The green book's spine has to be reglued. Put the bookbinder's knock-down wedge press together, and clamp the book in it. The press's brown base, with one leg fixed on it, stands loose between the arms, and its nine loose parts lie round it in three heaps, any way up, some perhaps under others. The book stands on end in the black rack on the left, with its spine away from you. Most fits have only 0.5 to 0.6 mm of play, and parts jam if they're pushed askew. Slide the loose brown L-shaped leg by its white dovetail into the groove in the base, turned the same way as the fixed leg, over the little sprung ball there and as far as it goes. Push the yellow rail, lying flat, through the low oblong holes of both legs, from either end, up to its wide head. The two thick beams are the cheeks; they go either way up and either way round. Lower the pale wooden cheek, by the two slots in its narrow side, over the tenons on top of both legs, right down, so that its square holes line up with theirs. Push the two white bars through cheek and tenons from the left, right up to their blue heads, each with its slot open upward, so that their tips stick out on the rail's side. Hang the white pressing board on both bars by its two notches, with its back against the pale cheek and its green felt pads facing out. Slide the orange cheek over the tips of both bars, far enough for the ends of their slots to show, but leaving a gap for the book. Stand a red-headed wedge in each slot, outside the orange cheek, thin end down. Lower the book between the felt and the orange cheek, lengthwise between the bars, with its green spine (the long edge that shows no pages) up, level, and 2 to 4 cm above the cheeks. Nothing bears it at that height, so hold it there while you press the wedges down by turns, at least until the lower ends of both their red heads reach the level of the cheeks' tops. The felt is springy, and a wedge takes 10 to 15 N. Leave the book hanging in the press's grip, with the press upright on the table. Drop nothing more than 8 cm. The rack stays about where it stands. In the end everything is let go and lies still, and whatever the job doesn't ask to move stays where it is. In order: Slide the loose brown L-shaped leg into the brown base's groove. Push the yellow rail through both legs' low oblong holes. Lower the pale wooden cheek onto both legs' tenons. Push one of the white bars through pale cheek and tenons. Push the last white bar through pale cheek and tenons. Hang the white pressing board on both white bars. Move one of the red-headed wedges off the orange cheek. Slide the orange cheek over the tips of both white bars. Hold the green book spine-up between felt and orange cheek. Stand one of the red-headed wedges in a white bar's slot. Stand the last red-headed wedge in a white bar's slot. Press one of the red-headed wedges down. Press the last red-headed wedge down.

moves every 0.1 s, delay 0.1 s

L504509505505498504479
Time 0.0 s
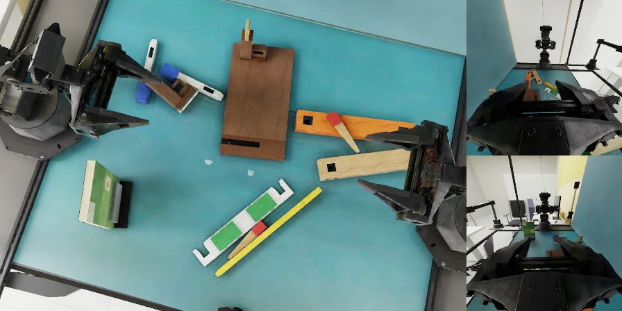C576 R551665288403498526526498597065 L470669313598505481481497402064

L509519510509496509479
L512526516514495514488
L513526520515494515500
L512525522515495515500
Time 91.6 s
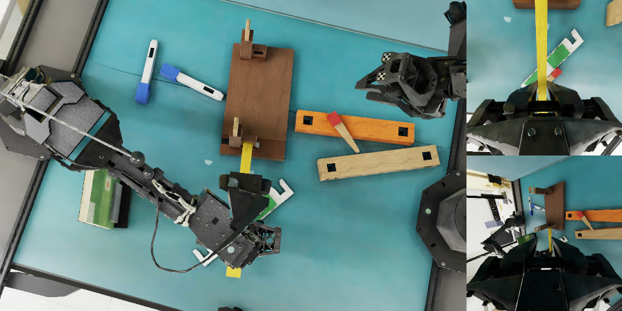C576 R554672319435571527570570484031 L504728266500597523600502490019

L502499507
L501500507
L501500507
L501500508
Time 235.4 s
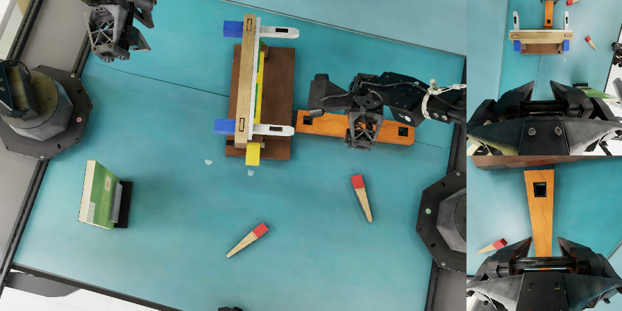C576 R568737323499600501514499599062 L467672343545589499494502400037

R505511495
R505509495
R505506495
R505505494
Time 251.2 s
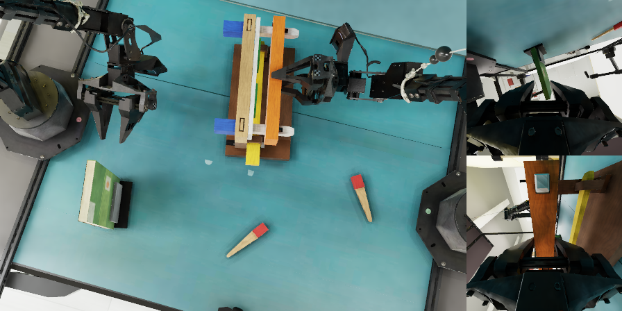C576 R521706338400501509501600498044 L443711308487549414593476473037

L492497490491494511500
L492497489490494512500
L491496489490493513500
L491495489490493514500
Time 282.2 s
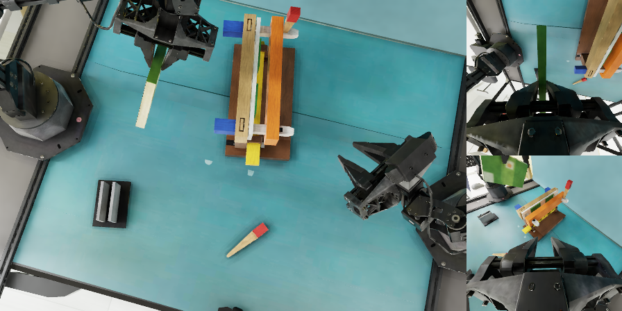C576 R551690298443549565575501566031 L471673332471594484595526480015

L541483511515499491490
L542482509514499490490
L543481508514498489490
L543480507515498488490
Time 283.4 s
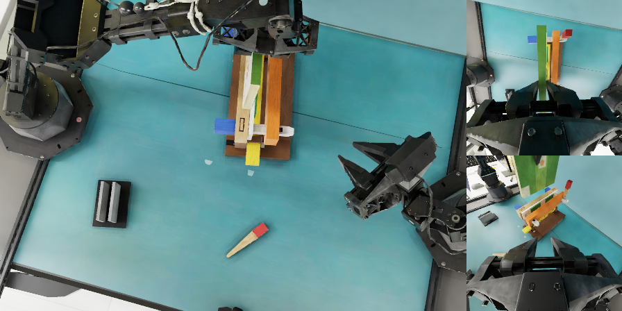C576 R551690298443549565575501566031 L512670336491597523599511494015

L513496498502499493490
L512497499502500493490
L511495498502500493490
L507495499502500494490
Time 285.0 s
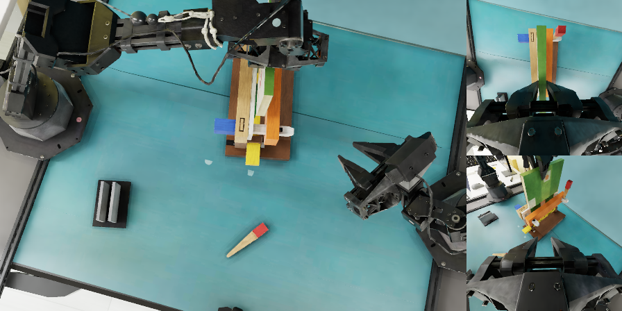C576 R551690298443549565575501566031 L517677335493597525600508495015

L501495500
L501498500
hold
hold
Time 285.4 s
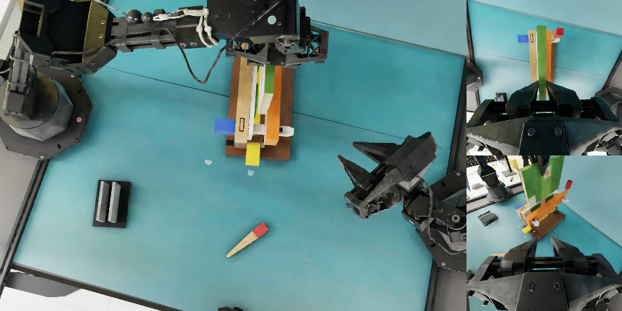C576 R551690298443549565575501566031 L517674335496597526600505495015

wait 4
L499502499502500500490
L499505496505500500490
L497507493507500500490
L496507493508500500490
L496508494508500500490
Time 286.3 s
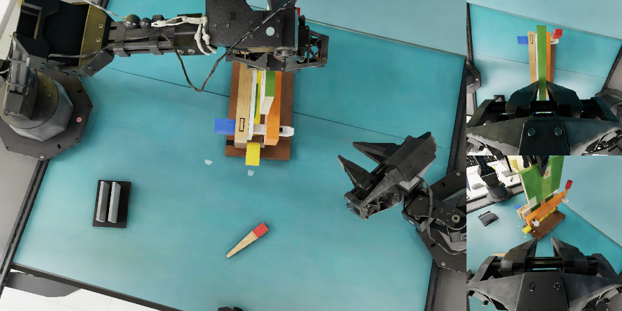C576 R551690297443549565575501566031 L517675334498595531600504496015

L496509495508500501490
L497507497505500501490
L497505499
L497504501
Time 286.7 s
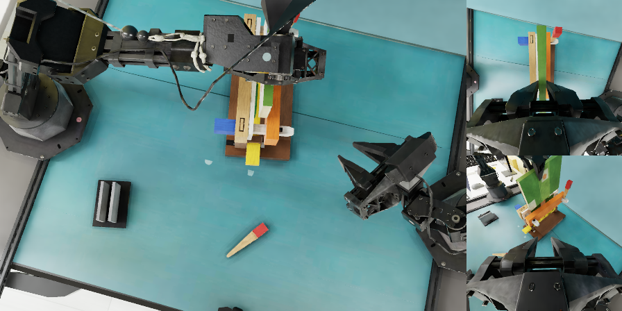C576 R551690297443549565575501566031 L517676332499592538600503496015

L497503502
L498504501
L497504501
L498502501
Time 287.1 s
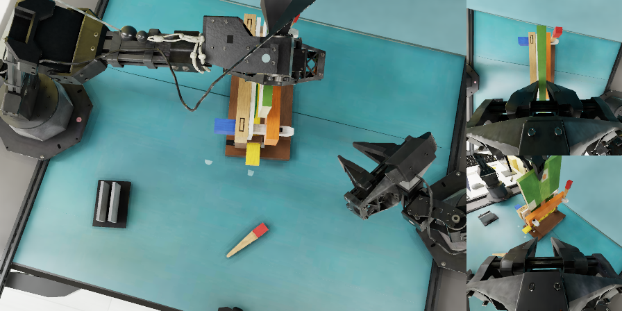C576 R551690297443549565575501566031 L516677332499592539600503496015

L499501501
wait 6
L500501500
L500502501
L499504500
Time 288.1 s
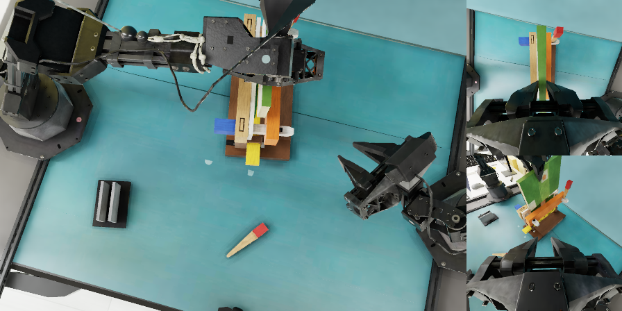C576 R551690297443549565575501566031 L516677332498592539600504496015

L500503501
L500503500
L500502499
L500503500
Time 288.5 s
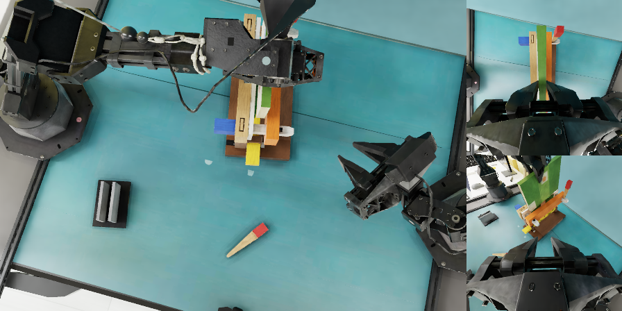C576 R551690297443549565575501566031 L516678332498592539600504496015

L501503500
L501502499
L501503500
L501503500
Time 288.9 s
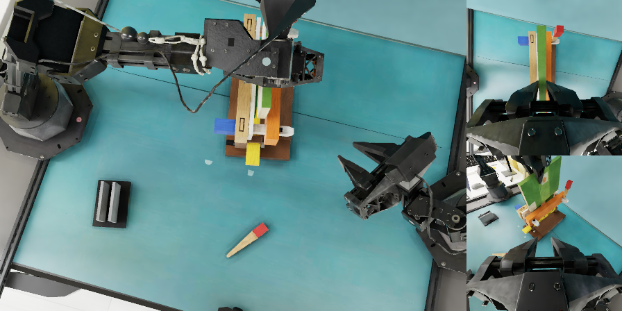C576 R551690297443549565575501566031 L516679332498592539600504496015

L501504500
L501504500
L501505500
L501505499
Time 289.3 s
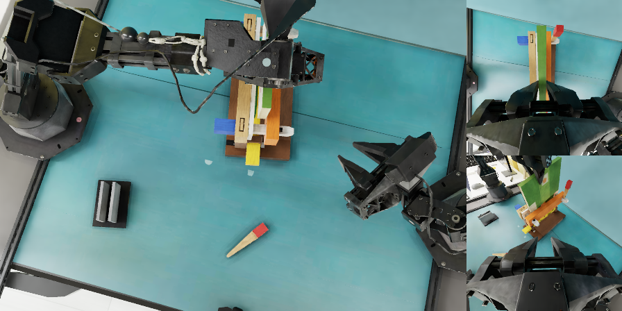C576 R551690297443549565575501566031 L516679332498592539600504496015

L501505500
L500506499
L500505500
L501505499
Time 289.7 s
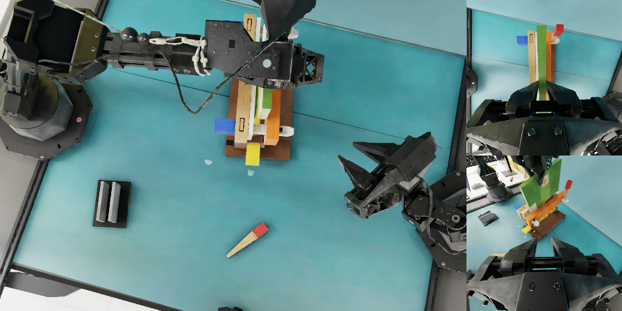C576 R551690297443549565575501566031 L516680332498592539600504496015

L500505500
L500505500
L500505500
L500504501498500500490
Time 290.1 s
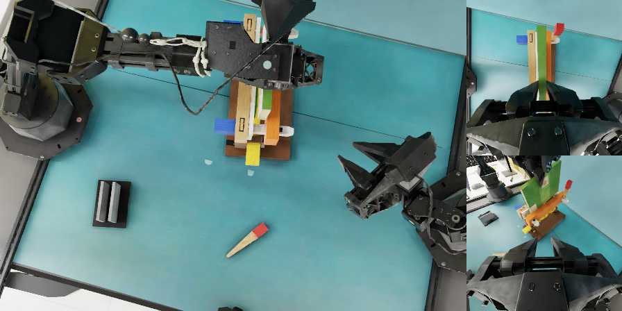C576 R551690297443549565575501566031 L517681332498592539600504496015

L500504502497500500490
L500504503496499500490
L500502504497499500490
L500502505497500500490
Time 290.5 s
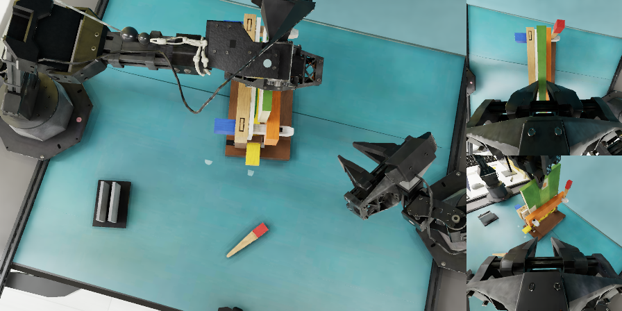C576 R551690297443549565575501566031 L517682332498593537600504496015

L500502503497500500490
L500502504496500500490
L500502504496500501490
L500502504497500501490
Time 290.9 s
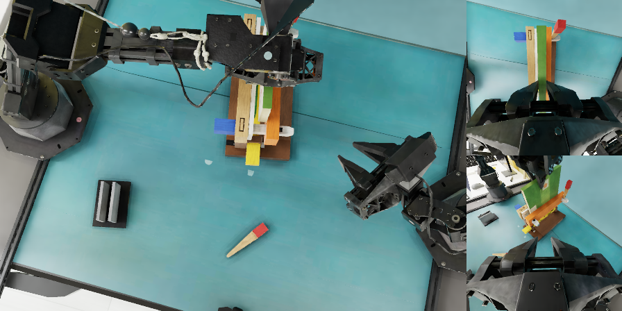C576 R551690297443549565575501566031 L517683333498594534600503496015

L499502503497500500490
L501502503496500500490
L500503502496500500490
L500502504496500500490
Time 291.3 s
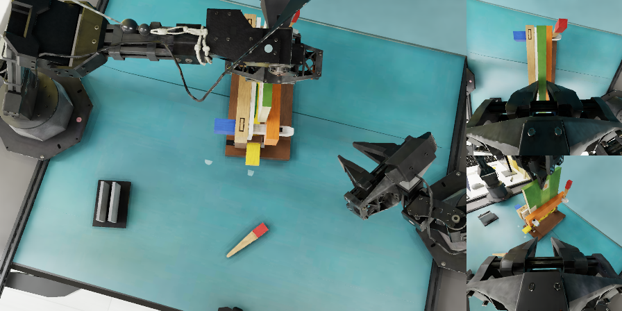C576 R551690297443549565575501566031 L517684333498595530600504496015

L499502503497501501490
L499503503497501501490
L499504503497500500490
L499504502
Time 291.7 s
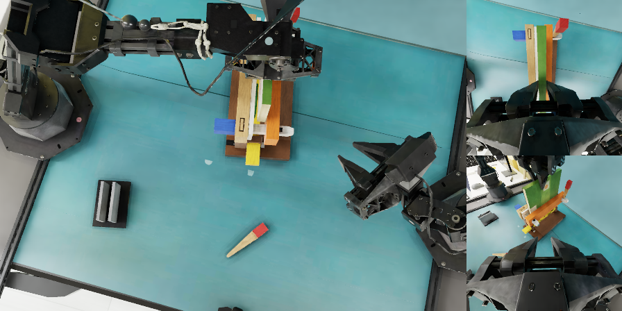C576 R551690297443549565575501566031 L516684334497596528600504495015

L498504503
L498505501499501500490
L499506502
L498506501
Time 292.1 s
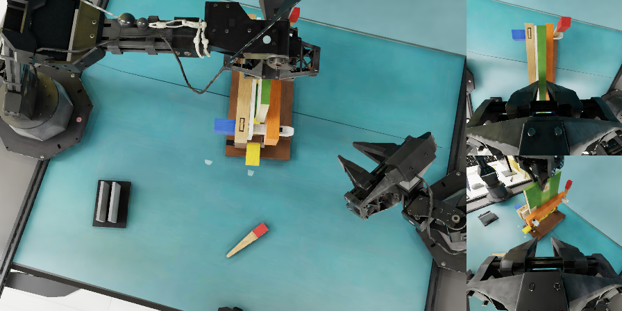C576 R551690297443549565575501566031 L516686334498596526600504495015

L499504501
L500502501
hold
hold
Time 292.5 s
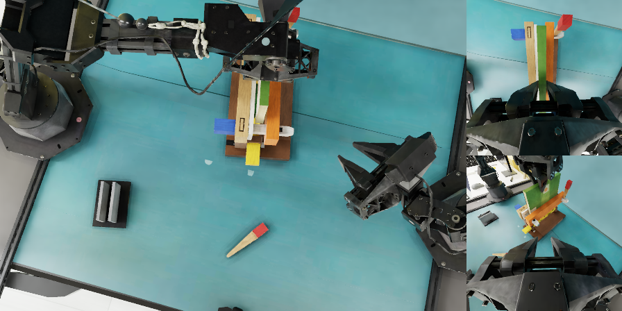C576 R551690297443549565575501566031 L516687334498596526600504494015

hold
hold
L499502501
L500501501
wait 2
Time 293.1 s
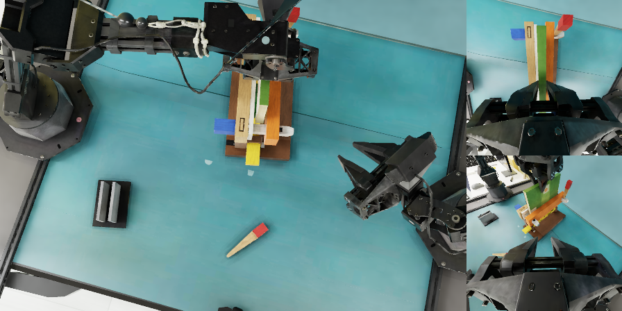C576 R551690297443549565575501566031 L516688335498597526600504495015

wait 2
R496503499501498492508
R492508497502496484508
R489509496502495481505
R488509496501495481500
R487508495500494481500
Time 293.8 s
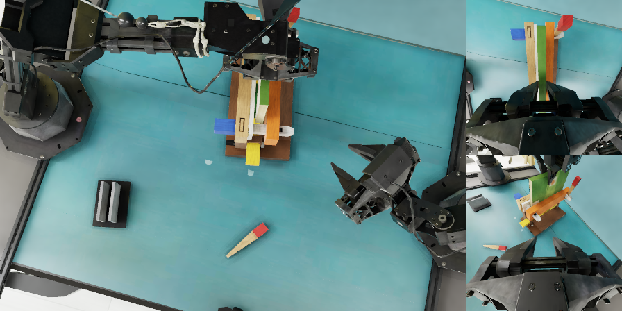C576 R549694296449558563569484570038 L516688335498597526600504495015

R487508495500494482500
R487509494499493482500
R486509493498493483500
R486510492497492483500
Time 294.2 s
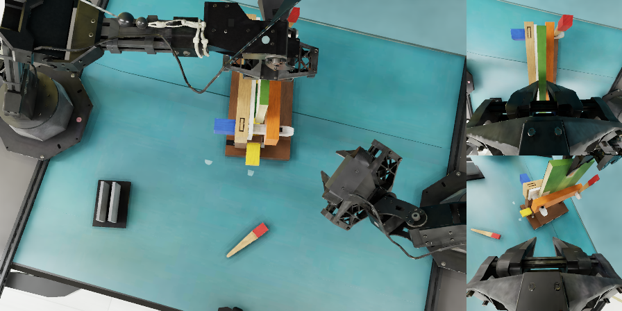C576 R545699293459569560555466577038 L516688335498597526600504495015

R486510491497491484500
R485509490496490485500
R485510490495490485500
R483510489494490486500
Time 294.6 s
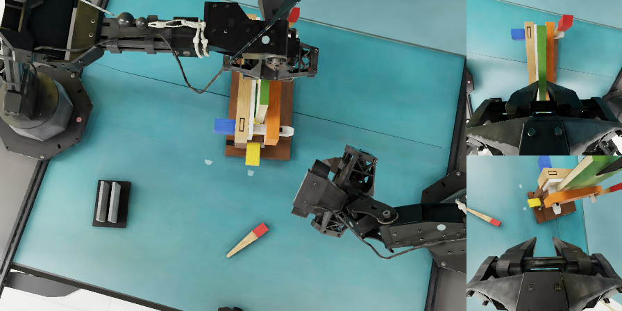C576 R541704290469579553534457584038 L516688335498597526600504495015

R483510488494489486500
R483510487493488487500
R483511486492488488500
R482510486492488489500
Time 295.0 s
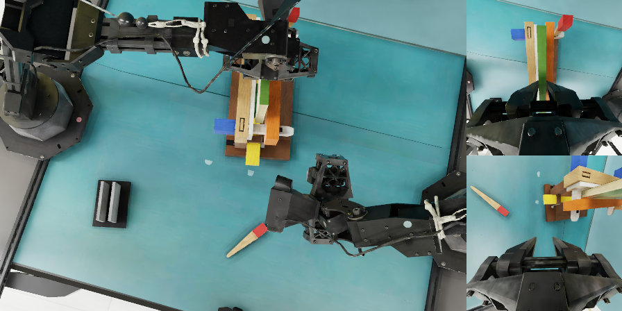C576 R537710285479588543510458590038 L516688335498597526600504495015

R482510485492487489500
R481509485491486490500
R481509485490486491500
R480509484489486493500
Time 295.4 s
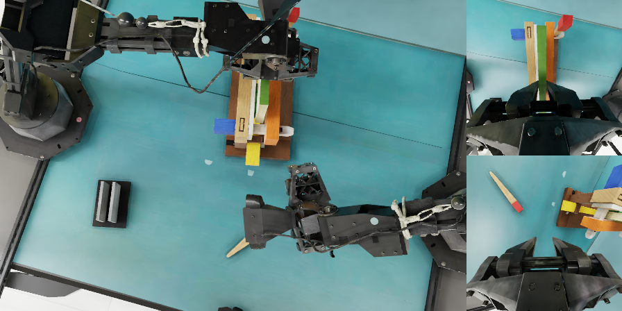C576 R532716280488594532485466593038 L516688335498597526600504495015

R480509484489486493500
R480509483489485494500
R480507484489486495500
R485501488492491499500
